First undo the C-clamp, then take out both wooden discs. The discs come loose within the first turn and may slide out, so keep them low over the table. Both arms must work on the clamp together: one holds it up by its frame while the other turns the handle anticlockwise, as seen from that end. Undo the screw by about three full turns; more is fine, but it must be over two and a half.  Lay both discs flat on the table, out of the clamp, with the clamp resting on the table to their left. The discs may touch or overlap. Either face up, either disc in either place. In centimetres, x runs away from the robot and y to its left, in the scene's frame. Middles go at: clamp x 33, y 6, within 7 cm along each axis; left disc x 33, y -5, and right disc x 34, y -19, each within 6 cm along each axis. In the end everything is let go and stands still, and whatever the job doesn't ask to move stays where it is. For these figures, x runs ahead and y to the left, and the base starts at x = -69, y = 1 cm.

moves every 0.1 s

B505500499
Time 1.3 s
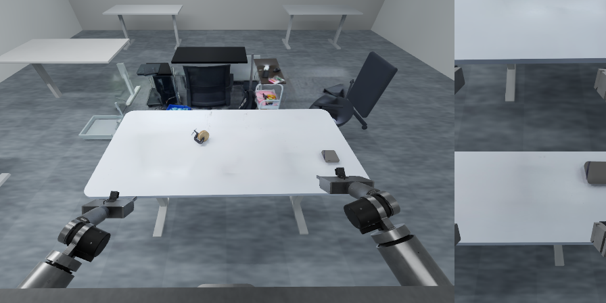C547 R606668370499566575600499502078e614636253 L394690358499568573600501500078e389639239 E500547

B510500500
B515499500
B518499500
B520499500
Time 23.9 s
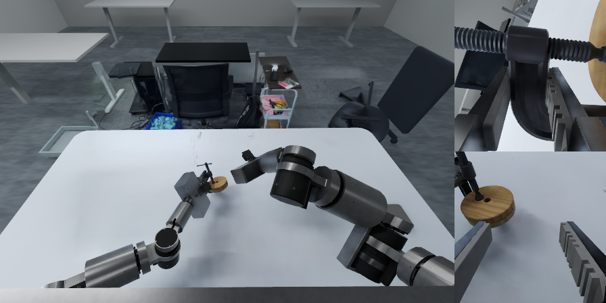C547 R509635353468581550585501553040e584605293 L479658365530524592535587466019e402632263 E500547

R476498500499497500500 L522497492517514511490
R480499500 L522499492517515510490e491496512
R482499500499498499500e492485508 L524499492518517510490e493494517
R486499500e496485509 L522501492517517510490
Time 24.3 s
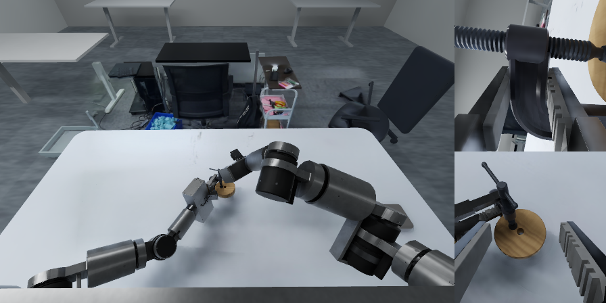C547 R501635354467581548583501556040e579600295 L489658361549507587515597483019e399630269 E500547

R490499501500498500500 L520500493516515509490
R493500500 L513500496511510506490
R495500500 L508498498507506504490e503498503
R498500500 L504499498504503502490e503502496
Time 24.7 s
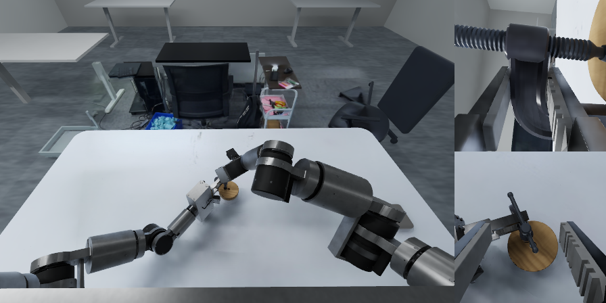C547 R498635354466581547582501557040e578598296 L493658360560500580505600496019e398627276 E500547

Re501495504 L502500499
Re502496504
hold
hold
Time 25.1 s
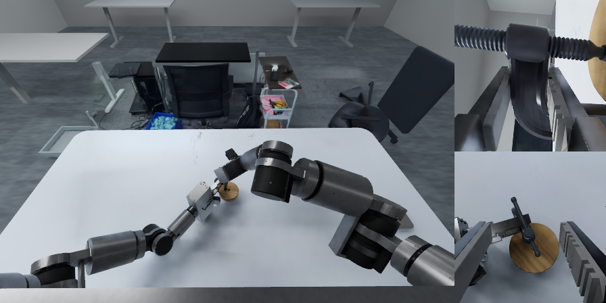C547 R497635353466581547582501557040e578597296 L494659359560500580505600496019e399627275 E500547

hold
hold
R499504503499500500460
R498507506499500500460
R497513513500500499481
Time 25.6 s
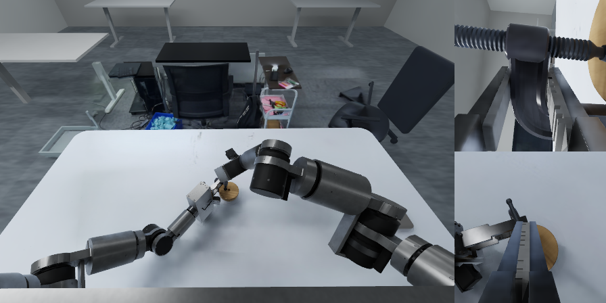C547 R497637356466582546582502557000e577597296 L494659359560500580505600496019e399627275 E500547

R497519518
R496520516
R496520514
R497518510e497497501
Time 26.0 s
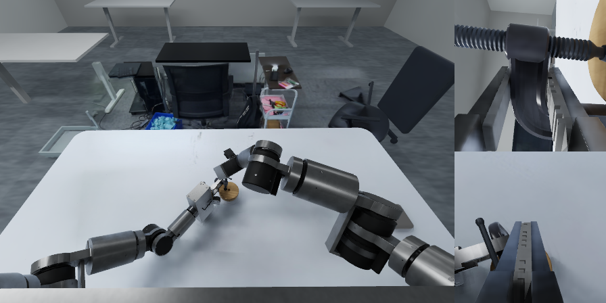C547 R496645362467582547582501557000e575596296 L494659359560500580505600496019e399627275 E500547

R497516506e499497501
R498514504
R499512502
R496506500
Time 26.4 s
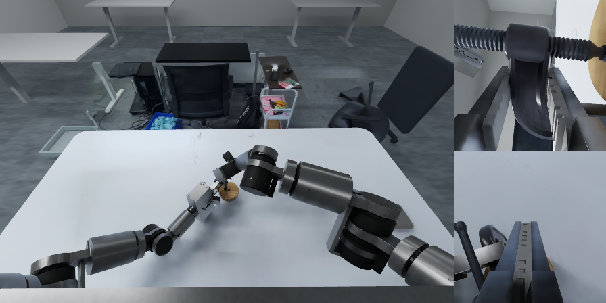C547 R495650364467582547582501557000e574596296 L494659359560500580505600496019e399627275 E500547

R493501499
R489500495
R487500493
R488499489e495495501
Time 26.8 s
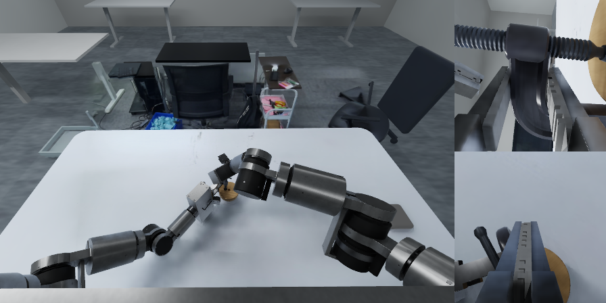C547 R491651362467582547582501557000e571596294 L494659359561500580505600496019e399627275 E500547

R490499485e499497501
R496500483
R500500483
R506501484
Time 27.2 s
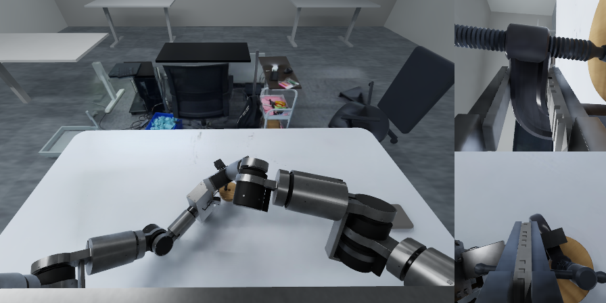C547 R488649354466582547582501557000e572597294 L494659359561500579505600497019e399627275 E500547

R512502485
R518502490
R521502494
R523502500
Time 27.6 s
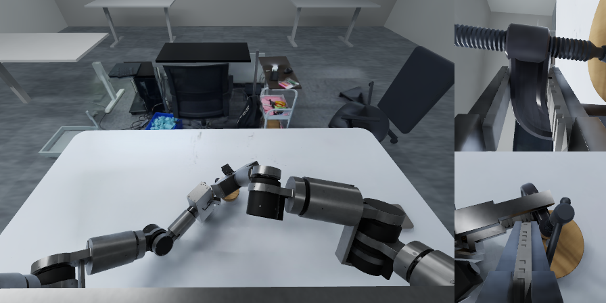C547 R494650350466582547582501558000e579601294 L494659359561500579505600497019e399627275 E500547

R523502505
R520502512
R517501517
R510500521
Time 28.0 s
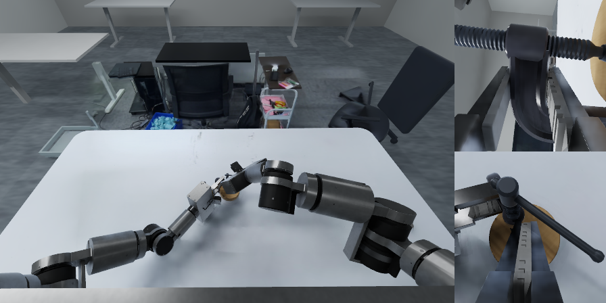C547 R502651353466582546581502558000e585602295 L494658359561499580506600496019e399627275 E500547

R504500524
R496500523
R489499521
R482498515
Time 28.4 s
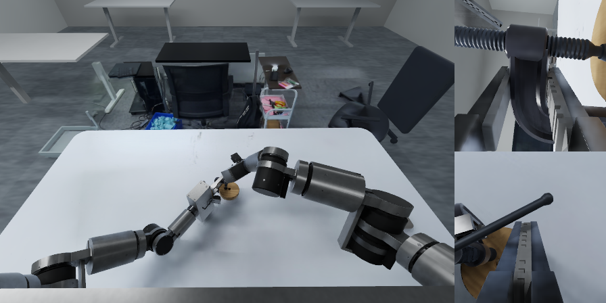C547 R501651365467582546582501557000e580597297 L494658360560499580506600496019e399627275 E500547

R479497510
R477498503
R475498498
R477498490
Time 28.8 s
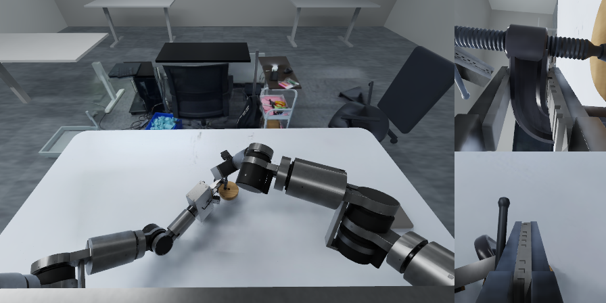C547 R493651366467582547583501556000e571593296 L493658360560499580506600496019e399627275 E500547

R481499484
R488500481
R492500478
R500500478
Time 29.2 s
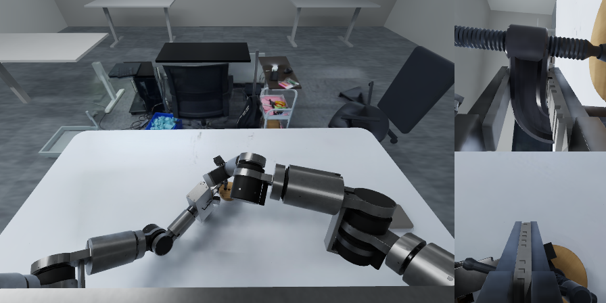C547 R488649359467582547582501557000e569593296 L493659360560500580505600496019e399627275 E500547

R507501478
R515502483
R519502486
R523502493
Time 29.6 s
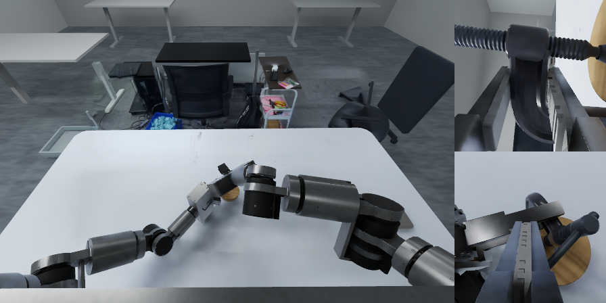C547 R493649350466582547582501558000e578598296 L494659359561500579505600497019e399627275 E500547

R524502499
R523502507
R522502512
R515500516
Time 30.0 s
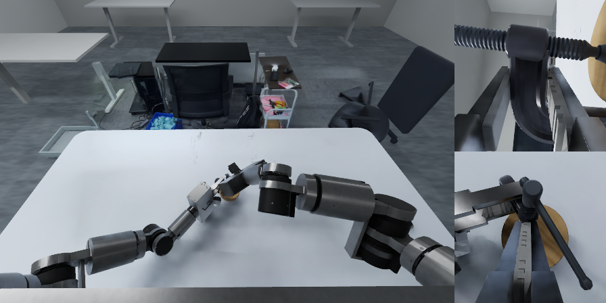C547 R500650352466582546581501558000e585600297 L494659359561500579505600496019e399627275 E500547

R512501521
R504500523
R498499524
R490499520
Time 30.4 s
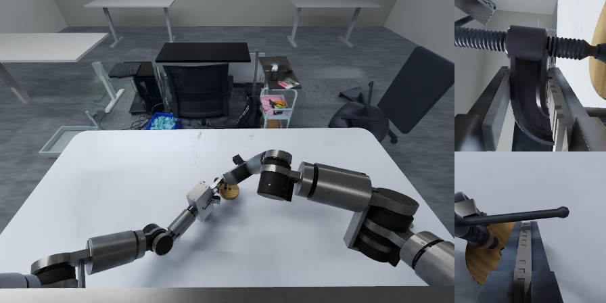C547 R503651362467582546582501557000e584596298 L493658360560499580506600496019e399627275 E500547

R484499517
R479498510
R476497505
R476498497
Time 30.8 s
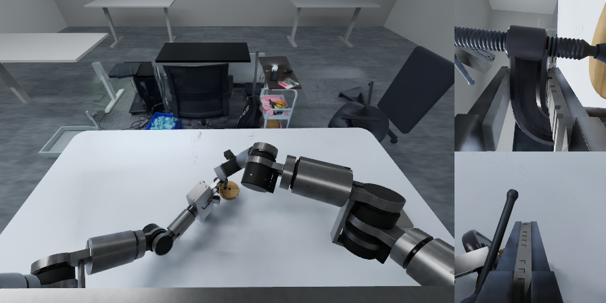C547 R495650367467582547583501556000e574592298 L493658360560500580506600496019e399627275 E500547

R477498492
R482499486
R485499481
R492499479
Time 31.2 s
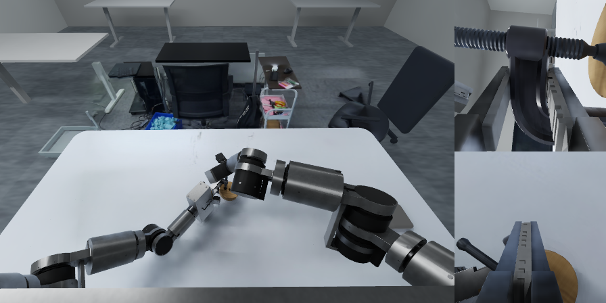C547 R488649361467582547582501557000e570592296 L493659360560500580505600496019e399627275 E500547

R498501477
R506501479
R513501481
R519502486
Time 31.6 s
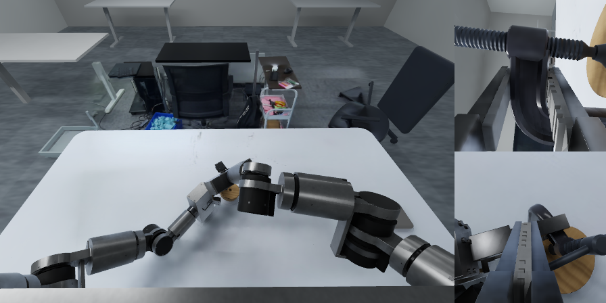C547 R490649351466582547582501558000e575596296 L494659359561500579504600497019e399627275 E500547

R522502491
R524502499
R524502505
R521502512
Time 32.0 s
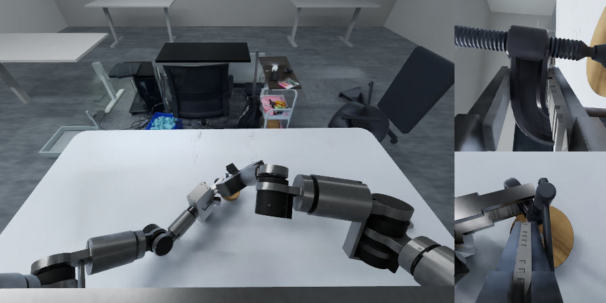C547 R499649351466582546581501558000e584599297 L494659359561500579505600497019e399627275 E500547

R518502516
R512501520
R507500523
R498499523
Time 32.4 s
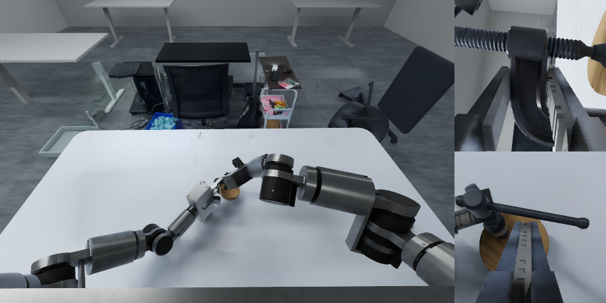C547 R504650359467582546582501557000e585598298 L494658360560500580506600496019e399627275 E500547

R491499522e482493500
R484498516e476493498
R480499512
R477498505
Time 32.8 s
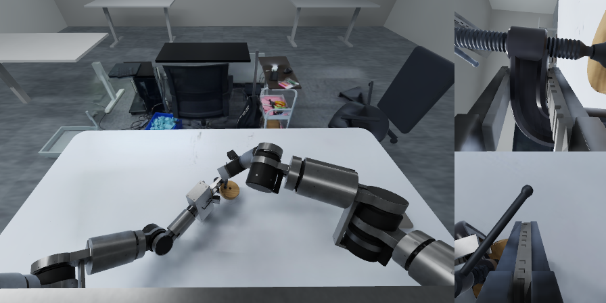C547 R498650367467582547583501556000e577594298 L493658360560499580506600496019e399627275 E500547

R475498500
R477499492
R479498486
R487499488
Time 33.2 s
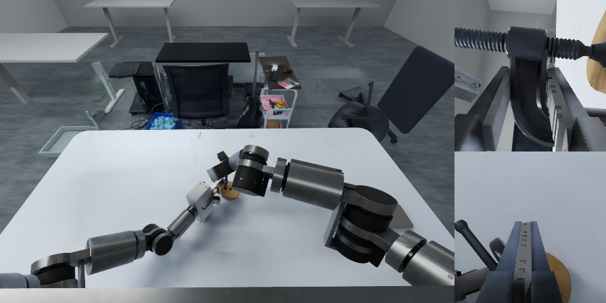C547 R490650364467582547583500556000e569591296 L493659360560500580505600496019e399627275 E500547

R493500490
R497500495
hold
hold
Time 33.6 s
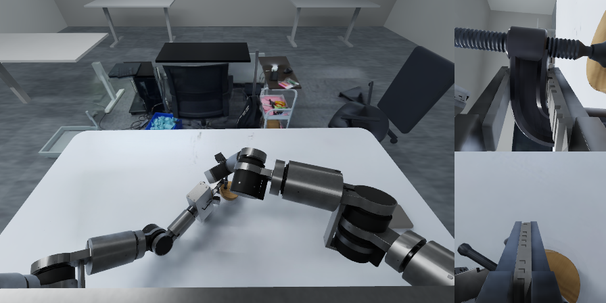C547 R489649362467582547582500557000e569591296 L493659360560500580505600496019e399627275 E500547

hold
R500498500
R500495500
R501490501
R501485502 Le501505491
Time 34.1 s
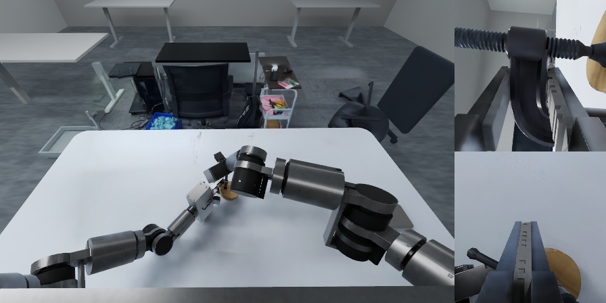C547 R488647361467582547582501557000e569590297 L493659360560500580505600496019e399627275 E500547

R503483502 L501501499501500502490e503506489
R506483502 L503501497503500504490
R512487502500499500540 L504502497505500506490
R518492502499498500540 L504503497506500507490
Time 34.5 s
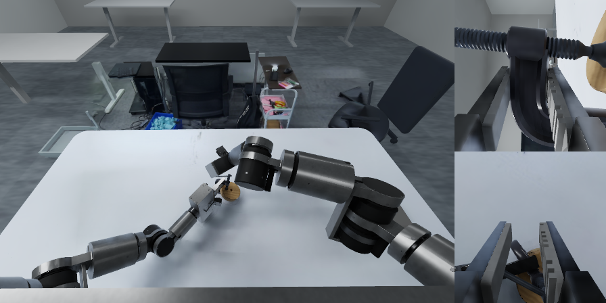C547 R490640361466582546582501558017e572588299 L495659359561500579499600501019e400628273 E500547

R527498503499497499540 L504503497505500507490
R532501503499496499535 L504502497505500508490
R534503503499497499522 L504503497505500508490
R533503503499497499500e527514499 L503503497505500507490
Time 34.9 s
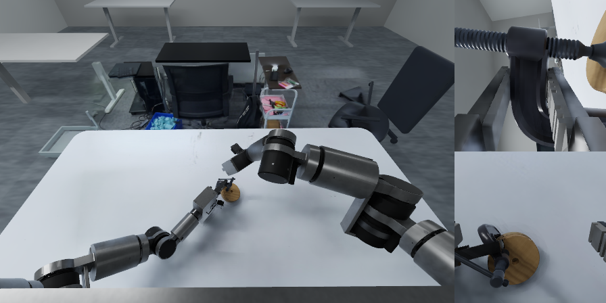C547 R504639363464583543578501563075e585591302 L497660357561500579487599510019e402628272 E500547

R527505501499497499500e522515497 L502505498503500503490
R522508498499497500500 L501506499
R515510494499496499500 L497504501
R511513492499495499500 L493503502
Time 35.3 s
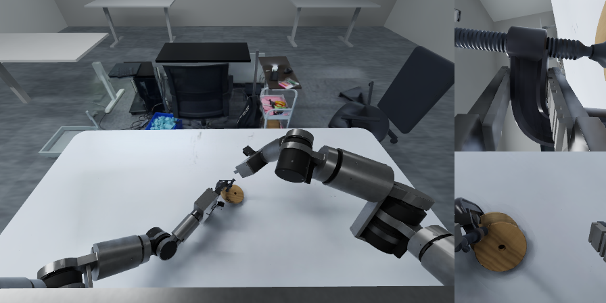C547 R512643362463584540574501567075e593595301 L496661357561499580486598512019e403628272 E500547

R507517488498494499500 L492502503
R504521485498494499500 L490502503
R501521485498493499500 L489501503
R500521486498493499500 L489501503
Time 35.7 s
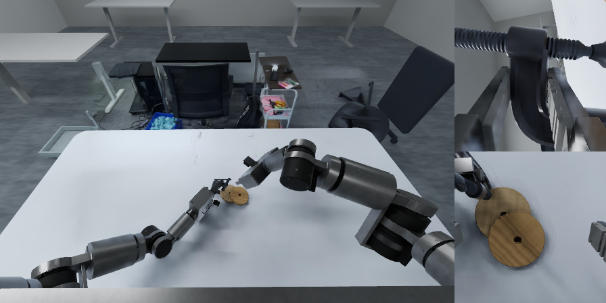C547 R513651356460585534567502574075e596599299 L492661358561499579486598512019e400628273 E500547

R499517489499496499500 L489501503
R498513493499497499500e503498502 L489501504
R494514495e500496503 L486499505
R492515497 L483496505
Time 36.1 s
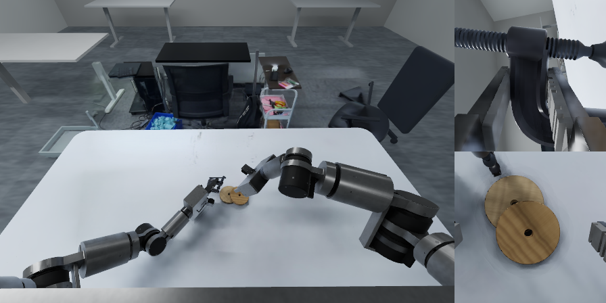C547 R512657353460586531564502577075e596600298 L487660360561499579486598512019e395628273 E500547

R490516498 L485496504
R489514499 L488496504
R492510499 L493498502
R495506500e498494504 L497501501e500504493
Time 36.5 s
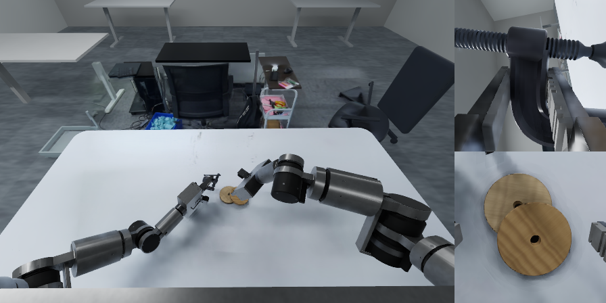C547 R508662352460586531564502577075e593601297 L483659361561499579486598512019e390628273 E500547

R498503500e501493505 Le502503494
hold
hold
hold
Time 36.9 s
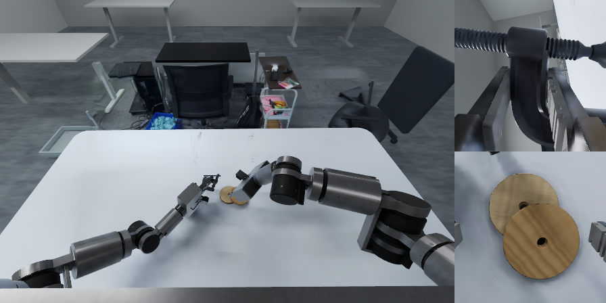C547 R507663351460586531564502577075e593599298 L483659361561499579486598512019e390629272 E500547

hold
hold
hold
hold
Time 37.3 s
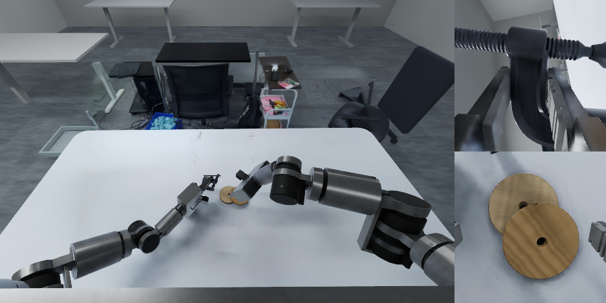C547 R507663351460586531564502577075e593599298 L483659361561499579485598512019e391629271 E500547

L499500500498497499490
L498499501495494497490
L495499501490488494490
L493498501487482492490
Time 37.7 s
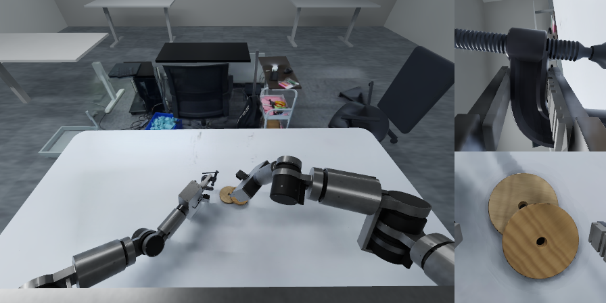C547 R507663351460586531564502577075e593599298 L481658362550504587489599501019e397632262 E500547

L493499499484480489490
L493499500483479488490
L492500500483479489490
L493500500484480488490e524494503
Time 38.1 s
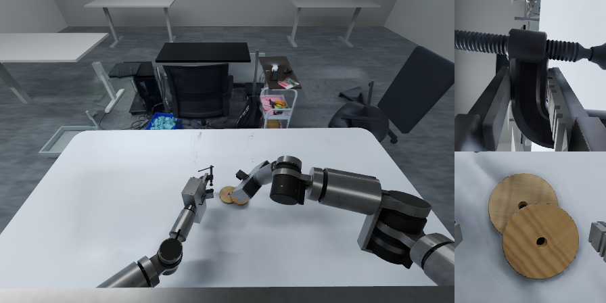C547 R507663352460586531564502577075e593599298 L478657362522521595508597477019e416633247 E500547

L492503500483481486490
L492505500483482486490
L492507500483483486490e504492532
L493507501484484486490
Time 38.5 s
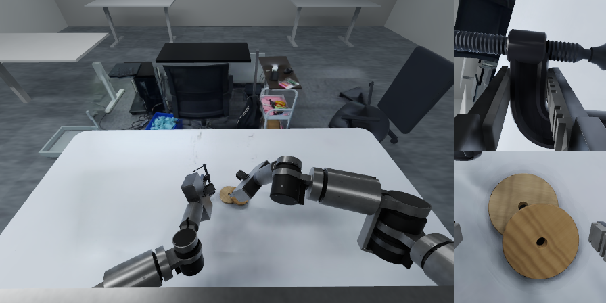C547 R507663352460586531564502577075e593599298 L474660362504542590537584459019e419630257 E500547

L492508502484485486490
L492510501483486487490
L492511501482489486490
L491513502481491484490
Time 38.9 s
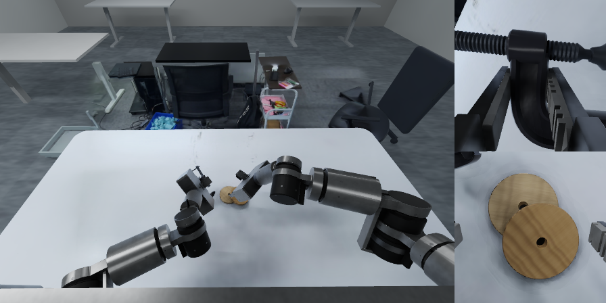C547 R507663352460586531564502577075e593599298 L471665363499565576561561449019e419625269 E500547

L491516501480491483490
L491517501479492484490
L491518501478492485490e491487527
L492519501478492486490e489484531
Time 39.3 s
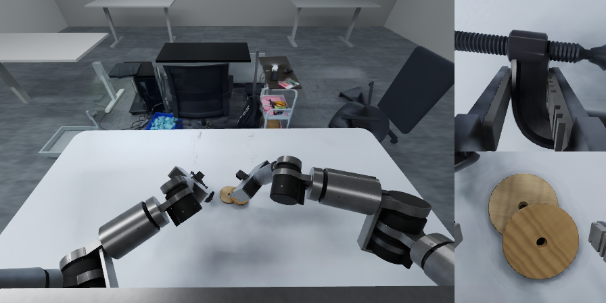C547 R507663352460586531564502577075e593599298 L467673362509585551578526444019e417621277 E500547

L491518502479493488490
L492518501480493488490
L495512501487495492490
L498506502492497495490e486488519
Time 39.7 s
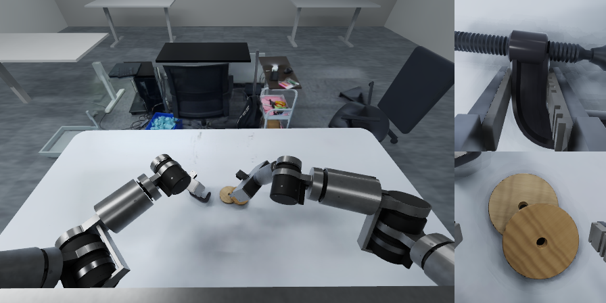C547 R507663352460586531564502577075e593599298 L463680362516594531585503447019e415615285 E500547

L499504501496499498490e486493514
L497500502
hold
hold
